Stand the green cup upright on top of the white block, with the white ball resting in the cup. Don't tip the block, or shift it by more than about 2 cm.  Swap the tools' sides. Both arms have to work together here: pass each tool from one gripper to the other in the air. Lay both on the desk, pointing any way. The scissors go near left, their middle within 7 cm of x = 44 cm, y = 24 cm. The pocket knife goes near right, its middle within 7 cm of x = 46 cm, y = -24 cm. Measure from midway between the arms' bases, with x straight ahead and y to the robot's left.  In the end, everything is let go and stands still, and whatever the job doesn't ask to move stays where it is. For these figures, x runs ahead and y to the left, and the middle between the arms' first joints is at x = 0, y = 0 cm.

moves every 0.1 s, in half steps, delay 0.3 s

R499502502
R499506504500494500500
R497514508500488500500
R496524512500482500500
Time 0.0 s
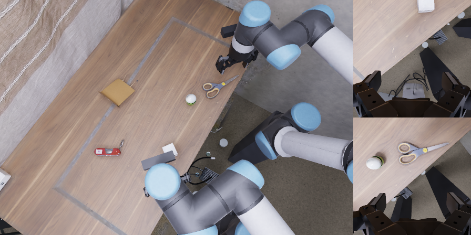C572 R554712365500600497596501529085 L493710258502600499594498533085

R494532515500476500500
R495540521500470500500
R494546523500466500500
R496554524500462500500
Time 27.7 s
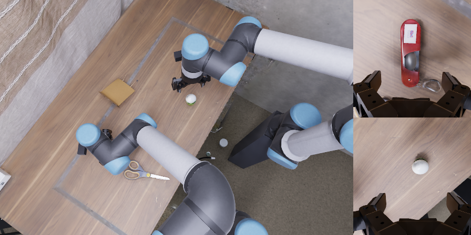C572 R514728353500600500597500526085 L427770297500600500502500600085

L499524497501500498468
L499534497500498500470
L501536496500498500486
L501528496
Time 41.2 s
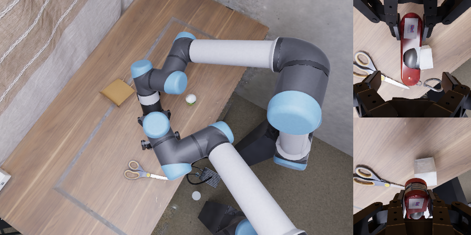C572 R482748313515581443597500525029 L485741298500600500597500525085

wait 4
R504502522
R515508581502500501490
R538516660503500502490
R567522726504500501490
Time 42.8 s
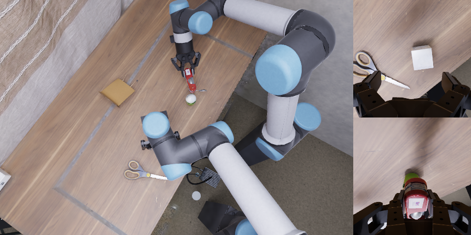C572 R520753388515582444597500525029 L485740298500600500597500526085

hold
hold
hold
R502510501
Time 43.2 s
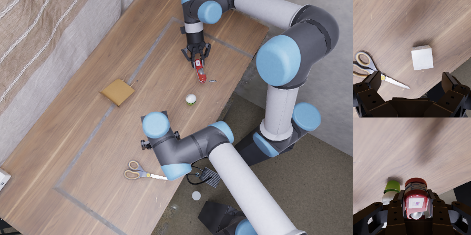C572 R526754393515581443597500525029 L485740298500600500597500526085

R502522501
R502532501
R502534501
R502536501
R502536501
R503536499
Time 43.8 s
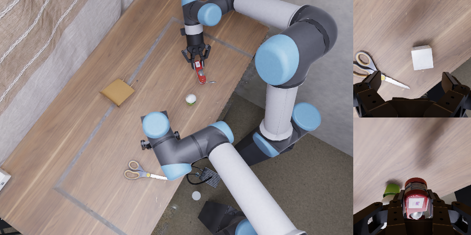C572 R526758393515581444597500525029 L485740298500600500597500526085

R503536499
R503538499
R502538501
R502538501
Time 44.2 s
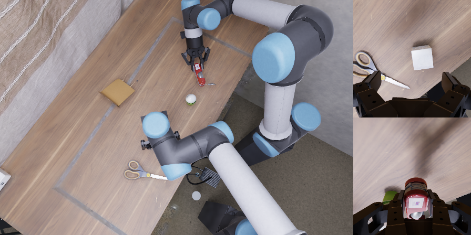C572 R526764393515581444597500525029 L485740298500600500597500526085

R503536499
R503536499
R503536499
R502534501
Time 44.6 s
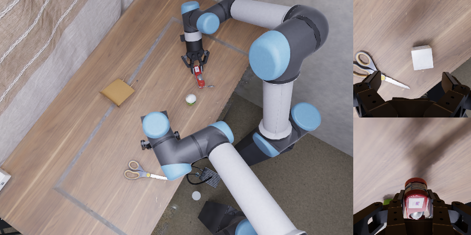C572 R525770393515581444597500525029 L485740298500600500597500526085

R503530499
R503524499
R503520499
R503514499
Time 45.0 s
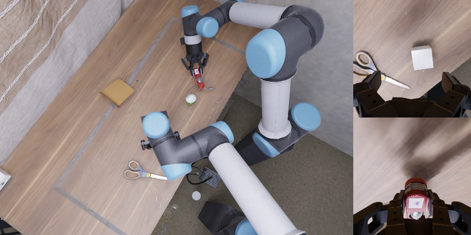C572 R525775393515581444597500525029 L485740298500600500597500526085

R503512499
R503510499
R503508499
R503506499498500499523
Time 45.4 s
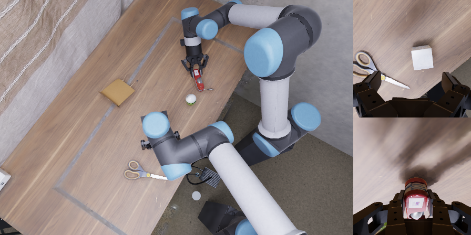C572 R525777393515581444597500525029 L485740298500600500597500526085

R503506499498500499523
R502504501498500499523
R502502501500500500517
hold
